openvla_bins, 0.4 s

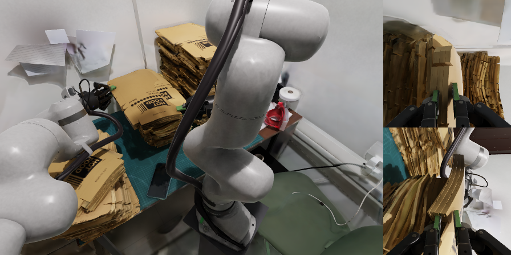R -48 -70 864, -98 20 -1, -13 -67 -73, 23. L -361 -172 954, 46 -50 73, 9 -79 -61, 22. Camera 795, 0 -69 -72

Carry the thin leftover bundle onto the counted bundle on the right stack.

127 122 123 128 129 128 182 127 116 118 126 127 130 181
